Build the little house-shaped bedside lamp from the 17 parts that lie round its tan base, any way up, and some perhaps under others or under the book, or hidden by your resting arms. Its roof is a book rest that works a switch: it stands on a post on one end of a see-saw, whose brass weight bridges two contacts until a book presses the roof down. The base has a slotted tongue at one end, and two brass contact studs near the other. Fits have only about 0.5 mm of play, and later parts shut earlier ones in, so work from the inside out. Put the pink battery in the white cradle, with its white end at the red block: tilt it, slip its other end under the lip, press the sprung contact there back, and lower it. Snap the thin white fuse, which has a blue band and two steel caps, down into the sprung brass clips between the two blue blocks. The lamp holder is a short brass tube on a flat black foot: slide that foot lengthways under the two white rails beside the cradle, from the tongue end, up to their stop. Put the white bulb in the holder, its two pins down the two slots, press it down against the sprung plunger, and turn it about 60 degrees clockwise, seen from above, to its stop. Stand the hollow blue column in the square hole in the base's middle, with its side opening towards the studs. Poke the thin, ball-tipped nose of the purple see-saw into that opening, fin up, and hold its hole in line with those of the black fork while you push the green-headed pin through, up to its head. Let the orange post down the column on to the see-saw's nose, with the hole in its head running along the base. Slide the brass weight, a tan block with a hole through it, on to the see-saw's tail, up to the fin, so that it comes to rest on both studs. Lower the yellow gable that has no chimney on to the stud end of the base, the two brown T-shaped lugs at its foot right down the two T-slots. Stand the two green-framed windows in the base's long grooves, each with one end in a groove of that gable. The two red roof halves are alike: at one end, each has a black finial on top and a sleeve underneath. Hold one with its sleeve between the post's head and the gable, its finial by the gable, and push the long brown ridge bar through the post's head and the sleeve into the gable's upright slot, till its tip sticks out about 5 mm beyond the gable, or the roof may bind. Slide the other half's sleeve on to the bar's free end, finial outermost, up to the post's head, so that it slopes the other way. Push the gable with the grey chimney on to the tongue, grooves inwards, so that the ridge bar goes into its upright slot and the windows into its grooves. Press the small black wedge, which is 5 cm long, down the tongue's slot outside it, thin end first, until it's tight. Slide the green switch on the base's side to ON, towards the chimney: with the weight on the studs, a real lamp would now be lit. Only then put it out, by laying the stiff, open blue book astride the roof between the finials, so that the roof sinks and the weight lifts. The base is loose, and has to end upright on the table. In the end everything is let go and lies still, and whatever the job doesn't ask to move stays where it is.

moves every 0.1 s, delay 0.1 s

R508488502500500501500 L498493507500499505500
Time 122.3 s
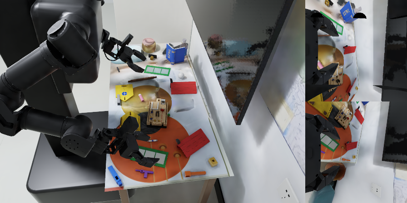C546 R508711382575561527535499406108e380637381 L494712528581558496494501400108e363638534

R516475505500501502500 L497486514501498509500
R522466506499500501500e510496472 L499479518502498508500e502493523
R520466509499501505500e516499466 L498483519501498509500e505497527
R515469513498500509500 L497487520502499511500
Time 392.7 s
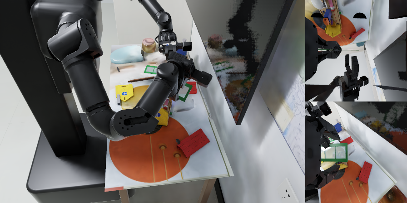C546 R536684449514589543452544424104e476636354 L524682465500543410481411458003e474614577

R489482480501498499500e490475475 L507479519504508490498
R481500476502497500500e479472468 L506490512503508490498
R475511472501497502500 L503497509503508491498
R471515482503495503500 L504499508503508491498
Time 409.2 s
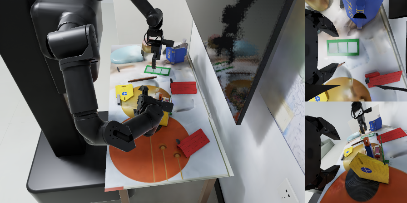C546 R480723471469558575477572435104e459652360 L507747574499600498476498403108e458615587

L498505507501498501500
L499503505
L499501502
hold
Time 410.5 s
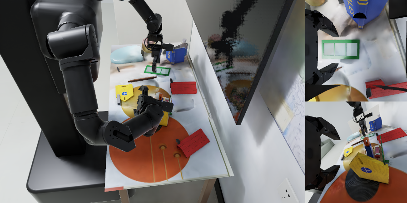C546 R480723471469558575477572435104e459652360 L507756576500600499478499402108e461621584

L498506502
L498505502
L499505502
L498506502501500500500
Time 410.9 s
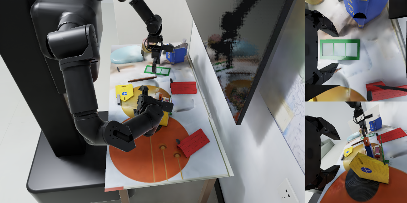C546 R480723471469558575477572435104e459652360 L507758577499600500478499402108e462622583

L498506502
L498504501
L499502501
L499501501501501500460
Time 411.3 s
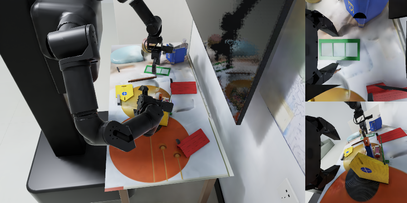C546 R480723471469558575477572435104e459652360 L507760577500600500478500402108e462623582

L499501501501501500460
L499501501500500500460
L500500500500500500460
L500500500500500500460
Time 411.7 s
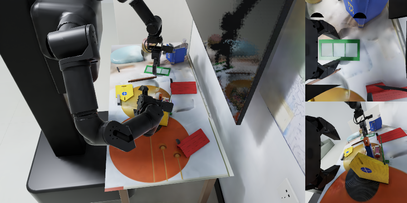C546 R480723471469558575477572435104e459652360 L507759577500600500478500402090e462623583

L500500500500500500460
hold
R505486502499499496460 L499497500
R510472503497498491460 L499494500
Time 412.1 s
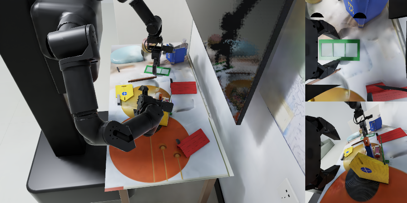C546 R480721471470560574479572434100e460652360 L507759576500600500478500402090e462623583

R512467505498498489460 L500493501
R513467505498497488460 L501488501
R516468505496497486460 L501484501
R514474505497498488464 L503486501
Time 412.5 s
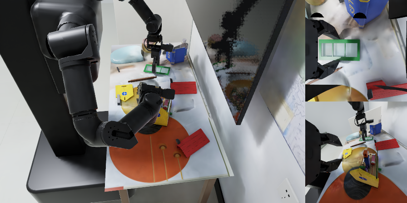C546 R485710472476567571491571430052e460649357 L507756577500600500478500402090e461621584

R514472506498497487477 L503483500
R518469505496496484489 L501477501
R521463507496496482500 L504469485495498498490
R521463508496496482500 L507463467489497496490
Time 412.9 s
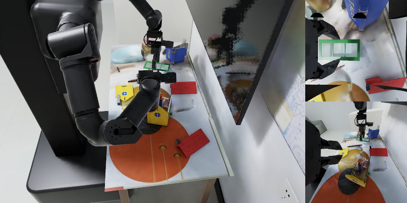C546 R492697474489576564512565425022e464648358 L507746574500600497480497402090e456616588

R520464509496496482500e514504512 L508463457486497495490
R520466509496496481500e515504515 L508466455486497495490
R516474509497496484500 L507472460488498496490
R514482507498496487500 L507476467489498496490
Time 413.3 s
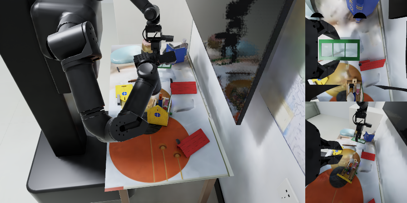C546 R499687476504580559529556422022e469649361 L509734559506598480483482403090e450611591

R512488506497497489500 L506478470490497497490
R507492504498498493500 L503487483494498498490
R501495504 L505487482494499497490
R500499501 L504483475492498497490
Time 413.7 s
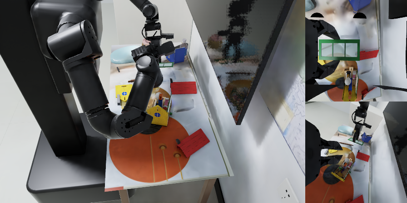C546 R502683478512581557538549422022e473649364 L510727548510594469485470406090e446610593

L505480468490498497490
L504488482494499498490
L503488482494499498490
L504483475492498497490
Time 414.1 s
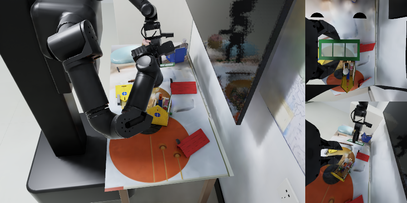C546 R502682478512581557538549422022e473649364 L512721538514590459487460409090e444609593

L504480468490497497490
L501489481494498498490
L501489482494499498490
L502485475491498498490
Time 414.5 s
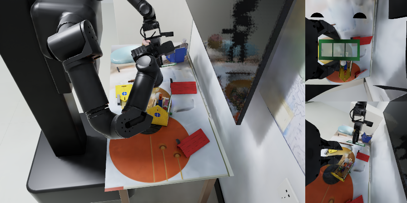C546 R502683478512581557538549422022e473649364 L513715528519584450488451414090e442609594

L503482468490498497490
L501490481494499498490
L501489481494499499490
L503485474491497498490
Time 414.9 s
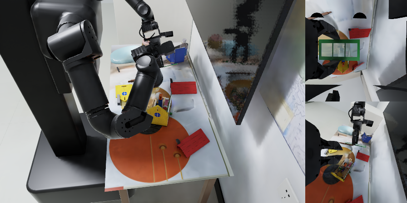C546 R502682478512581557539549422022e473649364 L515709518523577441488442419090e442610594

L503482467490498497490
L499490480494499498490
L500490479494499498490
L502487473491498498490
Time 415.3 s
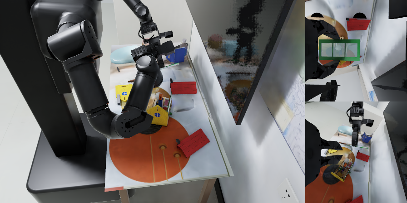C546 R502682478512581557539549422022e473649364 L517703508529569433489433427090e442611594

L500486469490498498490
L498492479494499499490
L498495483495500499490
L501495483494499499490
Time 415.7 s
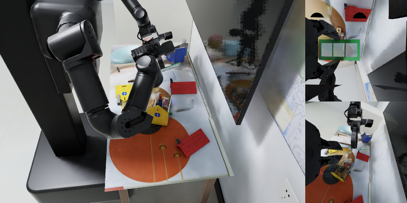C546 R502682478512581557539549422022e473649364 L518698499532561427488426433090e443612593

L499497483495499499490
L498498486496499499490
L498498488497500500490
L498499491497500500490
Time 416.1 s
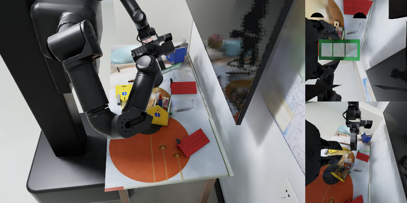C546 R502682478512581557539549422022e473649364 L518697493534555424488422438090e445613592

L500498492
L499499493498500500490
L499499492497500499490
L499499492
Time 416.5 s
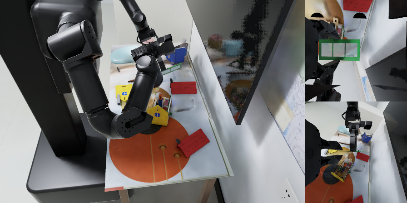C546 R502682478512581557539549422022e473649364 L519696490535552422488420441090e446614592

L498501495
L499500498
hold
hold
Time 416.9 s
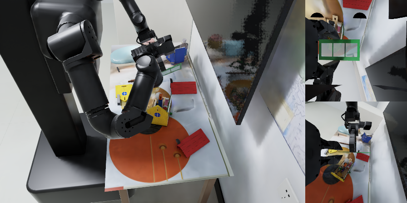C546 R502682478512581557539549422022e473649364 L518696489536551422487420442090e447615592

hold
R501503504501502500500
R503505509501505501500
R500511511501503502500
R500513509
R500511505
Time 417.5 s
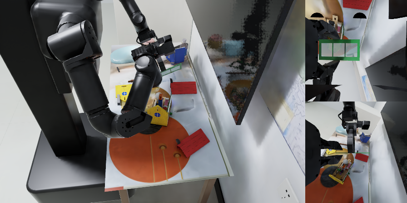C546 R503685481514580558536551421022e472651367 L518696489536551422487420442090e447615592

R500508504
R500508504
R500508504
R500508504
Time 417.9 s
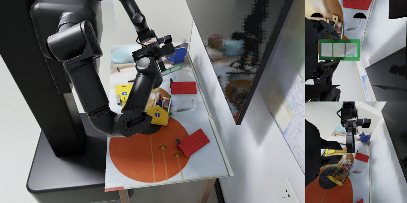C546 R504688483514580558536551421022e472652369 L518696489535551422487420442090e447615592

R500507503
R500506502
R500506503
R500505502
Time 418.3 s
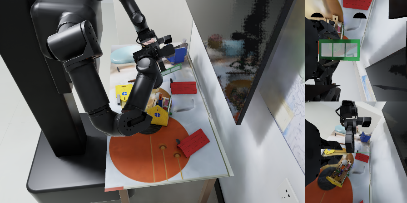C546 R504690485514580558536551421022e472653370 L518696489535551422487420442090e447615592

R499503500
R499502499
R499502499499500500479
R499502499499500500479
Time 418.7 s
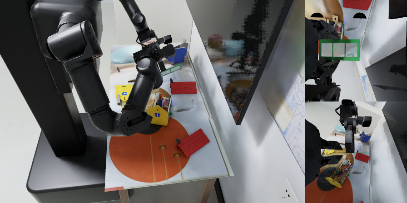C546 R504690485514580558536550421018e472653370 L518696489535551422487420442090e447615592

R500501500500500500486
hold
hold
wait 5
L500500500499500500515
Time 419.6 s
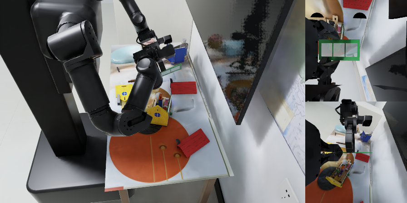C546 R504691485514581558536550421003e472653370 L518696489535551422487420442090e447615592

L500500500499500500515
L500500499500500500513
L500501501501499500507
hold
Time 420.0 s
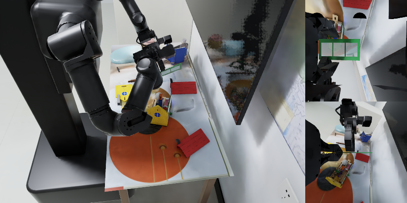C546 R504691485514580558536550421003e472653370 L518695488535551421487419442103e447615592

hold
L501502503
L501502502
L501501502
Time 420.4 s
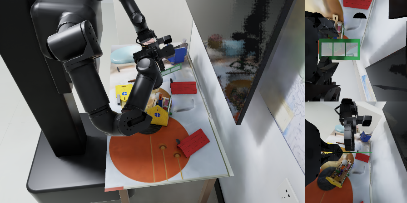C546 R504691485514580558536550421003e472653370 L518695488536551422487419442104e446615592

hold
L499498505
L498496508
L496491514
L494488517
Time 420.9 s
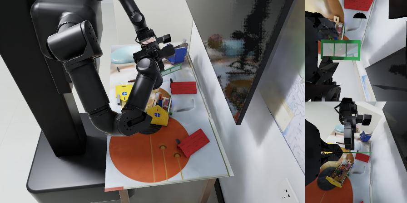C546 R504691485514580558536550421003e472653370 L517695490535551422488420442104e444614593

R486503494496495499498 L493484524
R473507488493489498498 L491481527
R475510489492486498498 L488477524500499504500
R487513489491486497498 L484473518500498508500
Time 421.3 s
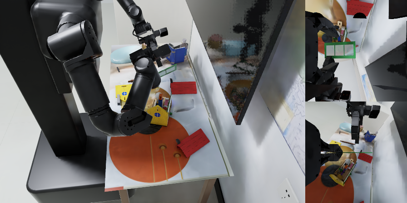C546 R497693482510584554544545422003e472653370 L512689500534552422490419442104e434609595

R495510493494490498498 L490478511500498505500
R496511494494490498498 L488497505500498509500
R494515492491486497498 L480512502500497516500
R495517491490485497498 L478522501500497517500
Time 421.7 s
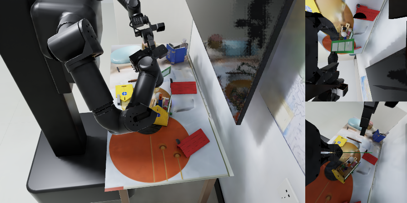C546 R494698479504589545558535426003e477650371 L505684503529556422503418442104e426606596

R497516492491485497498 L478529499500497517500
R499511495494490498498 L485522498500498512500
R499510496495492498498 L487522498500498510500
R498513493493489498498 L485528497501497513500
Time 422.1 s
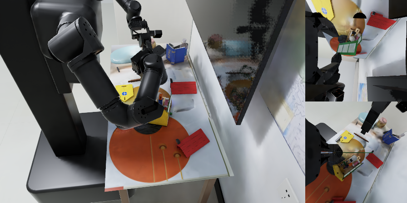C546 R492704476500593536571525435003e483649376 L497693502520561423522421443104e429608596

R499512494493490498498 L485528497501497513500
R501511495494491498498 L486528496500498511500
R500513495494489498498 L486532495500498512500
R500513495493489498498e515491512 L485534494501498513500
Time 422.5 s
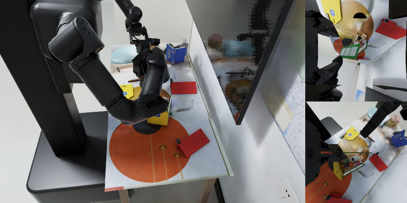C546 R492709473498596527581518444003e487647381 L491704500511563423538426445104e434611595

R501513495493490498498e516490513 L486535495501498511500
R502513494493489498498 L487535494500498511500
R503514493493489497498 L487536494501497511500
R502508496496494498498 L493522497501498506500
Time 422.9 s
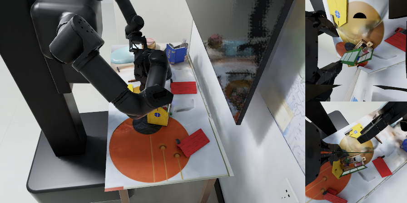C546 R492715471497599517589510455003e492644386 L486718496503564423551433446104e443616592

R502508497496494499498 L492522496500499505500
R503512495494491499498e513489513 L493529494500499507500
R503513496494490498498e515487515 L490533493501499508500
R505508495496493497498 L494523497501499505500
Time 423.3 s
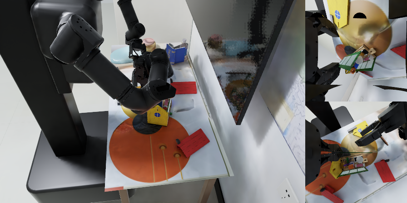C546 R492719470497599510593507464003e495643391 L482728493498564423558438447104e450622589

R505507497496495498498 L496519497
R506508497496495499498 L498519496500499502500
R506508498497495499498e511488509 L497518496
R506507498497496499498e512485507 L499515498
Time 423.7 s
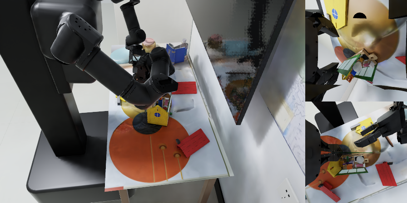C546 R493723469498600505596504472003e498640396 L481736491496564423561441447104e454627585

R507504497497497498498 L499512499501499501500
R505504498498498499498 L499510499
R504504498499498499498 L499508499
R504503498499497499498e508488504 L500508499500500501500
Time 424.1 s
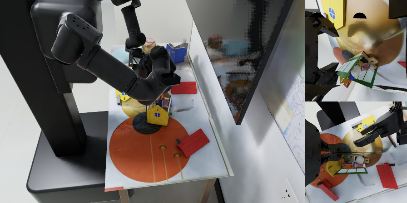C546 R495725469499600502597501475003e500637398 L480740490496564424562442447104e456629583

R502503499498497500498e510485505 L500508499
R506502498498498498498 L500507499
R504502498 L500505500
R502501498 L500503501
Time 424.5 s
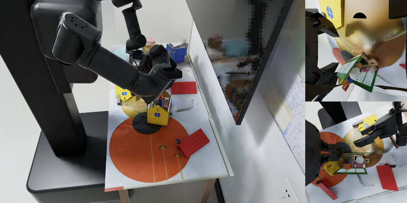C546 R496726468500600501598500478003e503634399 L480742489495564423562442447104e457631582

Re504494501 L500502501
Re504494501
R502499498
hold
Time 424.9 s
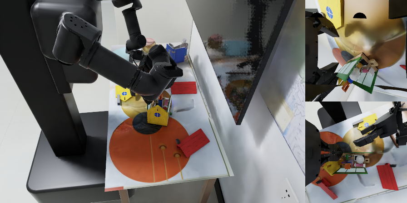C546 R496726468500600500597500478003e503633400 L480742489495564423562442447104e457631581

hold
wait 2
R501502499500499500498
R502503498
R504503496500498500498
